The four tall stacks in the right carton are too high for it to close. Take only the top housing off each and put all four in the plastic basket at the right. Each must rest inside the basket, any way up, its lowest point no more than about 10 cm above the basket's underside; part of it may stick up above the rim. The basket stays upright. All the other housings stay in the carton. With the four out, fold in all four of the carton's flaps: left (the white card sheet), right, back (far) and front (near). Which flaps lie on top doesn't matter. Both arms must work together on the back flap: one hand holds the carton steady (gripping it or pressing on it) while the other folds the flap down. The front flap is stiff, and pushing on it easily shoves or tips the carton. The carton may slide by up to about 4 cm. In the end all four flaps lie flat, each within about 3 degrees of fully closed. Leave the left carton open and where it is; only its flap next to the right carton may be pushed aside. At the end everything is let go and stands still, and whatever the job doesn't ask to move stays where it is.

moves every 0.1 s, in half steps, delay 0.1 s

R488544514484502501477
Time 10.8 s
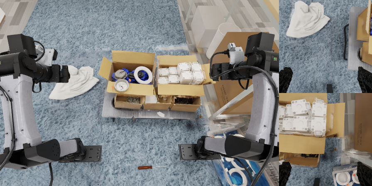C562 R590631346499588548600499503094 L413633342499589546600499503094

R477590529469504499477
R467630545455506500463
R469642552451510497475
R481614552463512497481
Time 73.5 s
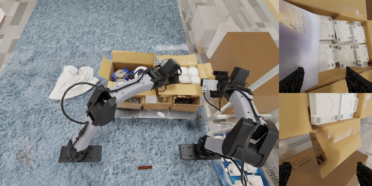C562 R604675363499572569500431572093 L547673368547572551586451490061

R500494500 L472592458471508519500
R505498528516498499500 L461612454468504528500
R510502557533496500500 L450632448464502537500
R508502576539498501500 L445644445460502540500
R505500586539498501500 L438654440459502542500
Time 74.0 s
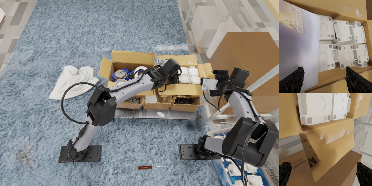C562 R604676368498565576499424565093 L547673368547572551586451490061

R505488570531500501500 L437654442459502542500
R501480553522500500500 L437654442459502542500
R499446537516496501500 L437654442459502542500
R500418533511492504500 L438654440459502542500
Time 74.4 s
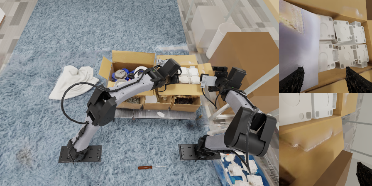C562 R606674375499555583499417555093 L547673368547572551586451490061

R489400528507492505500 L438654440459502542500
R477398520501492506500 L439652442459502542500
R455414508497494509500 L437654442459502542500
R433432500492494512500 L437654442459502544500
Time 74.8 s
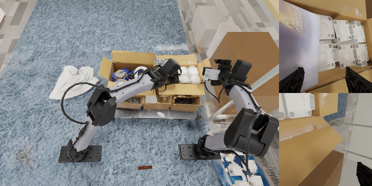C562 R604661380495553585499415553094 L547673368547572551586451490060

R418464495486494513500 L437654442459502542500
R419490492480498512500 L437652442459502542500
R430522492470498516500 L437652442459502542500
R438540495463498519500 L438652440459504544500
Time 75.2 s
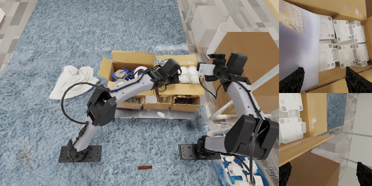C562 R590656380486557581500418557094 L547673368547572551586451490060

R453560500457498522500 L438654440459502542500
R462584505451496523500 L437652442459502542500
R476596502452494525500 L437652442459502542500
R484596501456492526500 L437652442459502544500
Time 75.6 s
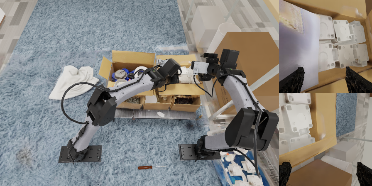C562 R584664382478567571506429570094 L547673368547572551586451490060

R489584486461494519500 L436654440459502544500
R493572471464498513500 L437652442459502542500
R497560462467500506500 L454610460469502532500
R498568458462502505500 L471568477481502520500
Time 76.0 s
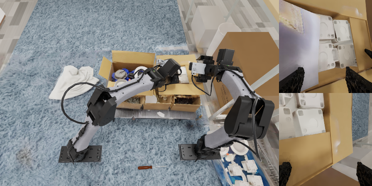C562 R583670383473571565508435575094 L547673368547572551586451490060

R496522480481500506500 L486526488492502510500
R492478503497496507500 L498484502500500500500
R498450511492502512500 L477450494
R503424518489508516500 L452418484
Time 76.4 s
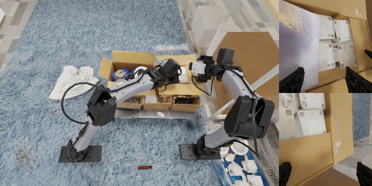C562 R583668383471571564509435576094 L547673368547572551587451490060

R507444517477520531500 L449412479505512505493
R507490503461530544500 L448404473512524508493
R504534491446536552500 L458410479522536510488
R503542491443538557500 L468424481529546515492
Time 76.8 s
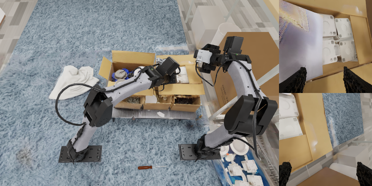C562 R584657388468570564526442577094 L542668366546574549588455484050

R503530495446540559500 L477440484531550517488
R504520499450542560500 L483446485533554516491
R502522500450544560500 L488438488537556514487
R502524500448544560500 L492426491540558509492
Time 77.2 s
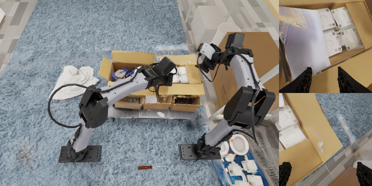C562 R586658390462572558554467577094 L540671363547577544587470460034

R500524502448542560500 L497420492542558507488
R501524504448542560500 L499420492542558507491
R500524502448542562500 L501424492542558507487
R498524502448542562500 L503428491542558507492
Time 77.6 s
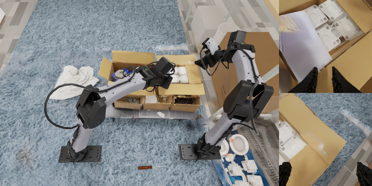C562 R587659393455572553574497567094 L540670362551576541575484436019

R498522502448542562500 L503432493542558507489
R496522503450542562500 L503432493542558507493
R497524509451540558500 L507436495540556505489
R499528514455536555500 L511442496538554505493
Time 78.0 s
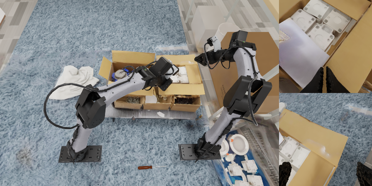C562 R588661396447568550583529548094 L541670360554575537556500417000

R495550538465526541500 L531460503530540499500
R489572553474514527500 L550478509523526494500
R489562543482508515500 L570494518517516491500
R493538530492502510500 L582514524513512492500
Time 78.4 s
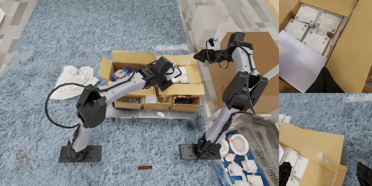C562 R589669402443567548582547533094 L544671362557574536545508411000

R490512514497500507500 L563504511509510492500
R492502512 L539482503509508492500
R492504510 L518464501509506492500
R491506508 L513464504509506492500
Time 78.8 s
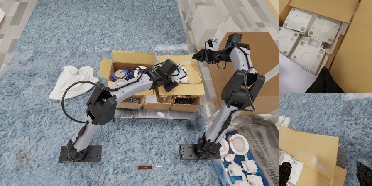C562 R589670403442566548582548531094 L551676363558574535543508410000

R491506506 L513464504509506492500
R491506506 L513464504509506492500
R491506506 L513466504509504492500
R491506506 L513464504509504492500
R491506506 L513466504509504492500
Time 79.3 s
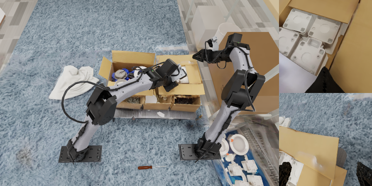C562 R589670403442566548582549531094 L551676363558574535543509410000

R491506506 L513466502507504493500
R491506506 L513466504507504493500
R491508504 L511466502507504493500
R492512501 L511470502507504493500
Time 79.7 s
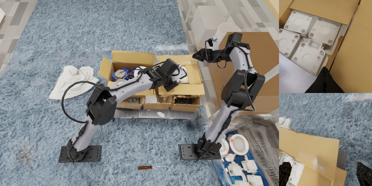C562 R589669404442565548581549532094 L551675363559573535543509410000

R496512499 L510474500505504495500
R498508498 L510474500505504495500
R500506498 L508474501505504495500
R500506498 L508476501505504495500
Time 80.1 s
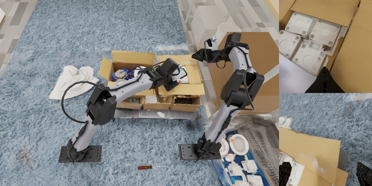C562 R588669404441565548581549532094 L551675363559573536543509410000

R499506496 L508476501505504495500
R499506496 L508478501505504495500
R499506496 L508476501505504495500
R499506496 L508478501505504495500
R499506496 L508476501505504495500
R499506496 L508478501505504495500
R499506496 L508478501505504495500
R499504496 L508478501505504495500
R499504496 L508478501505504495500
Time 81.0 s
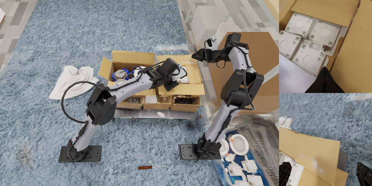C562 R588670404441565548581549532094 L551675363559573536543509410000

R499502496 L508476501505504495500
R499502494 L508478501505504495500
R491528518479520516500 L514488499503502495500
R485552541457540532500 L522500500503502495500
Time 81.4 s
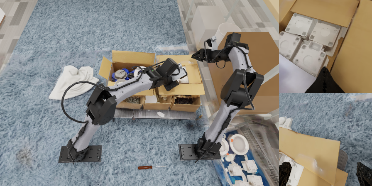C562 R588670404441565548581551530094 L551675364559572536542510410000

R465552555445556543500 L506542489495500505500
R452540560439564546500 L488588478487500519500
R445510546452556537500 L470608471480500526500
R449488542464548527500 L458616469477498533500
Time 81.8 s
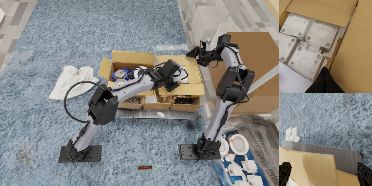C562 R579679411437565542570571493094 L553677363559572535541510409000

R474486527480534514500 L444632472476496537500
R500490520489524504500 L432648474473492543500
R496454513496514503500 L432646472473494543500
R490416512502508502500 L434646471473494543500
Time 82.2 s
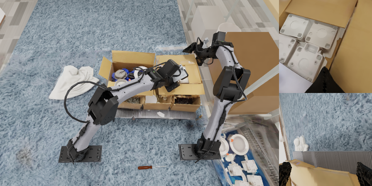C562 R577677415439566545564574479094 L553677363560572535541510409000

R490400500504506497500 L436644471475494541500
R489400482 L435644469473494541500
R484420456495504497500 L435644467473494541500
R481424438493504493500 L435644467473496541500
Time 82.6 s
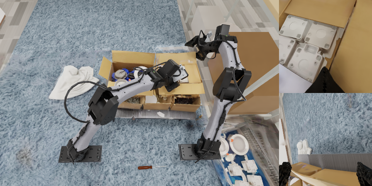C562 R578667417442565548565573479094 L553677364559572536542511410000

R477424419490504490500 L435644467473496541500
R473430405489506486500 L435644467473494541500
R469454396487504484500 L437644467473496541500
R467474394487504482500 L435644467473496541500
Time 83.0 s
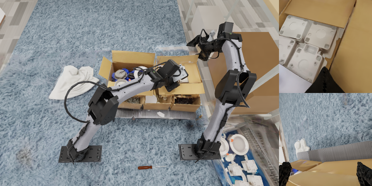C562 R578661407449571548569567473094 L553677364559572537542511410000

R468496400487502482500 L435644467473496541500
R479518406484504480500 L435644465471496542500
R498540423486506476500 L437644465471496542500
R513550439489508472500 L437644465473496541500
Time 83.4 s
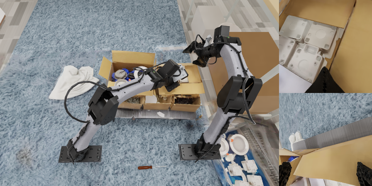C562 R571663393451578540573562470094 L553677364559572537542511410000

R517550458495508470500 L437644465471496542500
R516544475499508470500 L435644465471496542500
R515536495505508471500 L435644467473496541500
R518530507507508470500 L437644465471496542500
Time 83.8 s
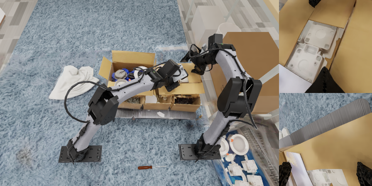C562 R570671388459584536578553466094 L553677364559572537542511410000

R518538499500506476500 L437644465471496542500
R521546490492506481500 L435642465471496542500
R521552482489506484500 L435644465471496542500
R520558476485506484500 L437644465471496542500
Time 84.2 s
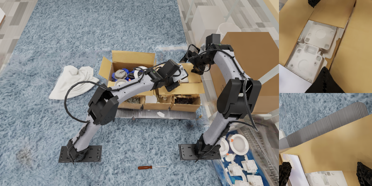C562 R570671388462585537580550466094 L553677364559572537542511410000

R518522499499506486500 L437644465471496542500
R518484519514504487500 L437642465473496541500
R511472514506502489477 L476546480487498517500
R504460509501498492477 L513448496503502491500
R491468496485492497464 L481422471501502494522
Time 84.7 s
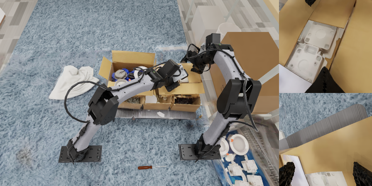C562 R570668390463584539580550468072 L553676364559572536542511410000

R478492469467486500476 L448402446501502496522
R466528447452480505464 L426410430504504509532
R459544432445476508475 L422410427508508521517
R461546430447476510463 L435430443517512538521
